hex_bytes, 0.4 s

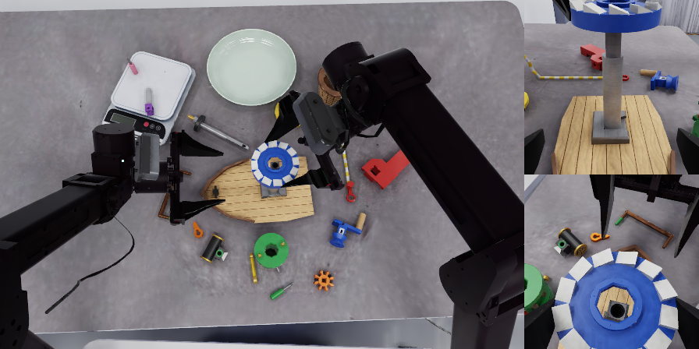R 29 581 217, -71 65 -26, -35 0 94, 80. L -81 645 211, 98 20 7, 7 0 -100, 88. Camera 748, 0 95 32, 100 0 0

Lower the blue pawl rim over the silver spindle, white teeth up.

7357F38B18008008008FE800800800800800800000
